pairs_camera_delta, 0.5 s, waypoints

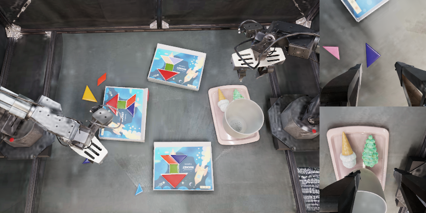R 291 -99 874, 2 39 92, 99 -11 3, 45. L -220 147 856, 2 38 93, 82 53 -23, 48. Camera 918, 0 -37 -93

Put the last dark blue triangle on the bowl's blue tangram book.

R: position x=+0 y=+0 z=+0 rotation rx=-0.1 ry=+0.1 rz=+0.0 grip=+1 | L: position x=-15 y=+19 z=+26 rotation rx=+0.7 ry=-1.3 rz=+2.1 grip=+1
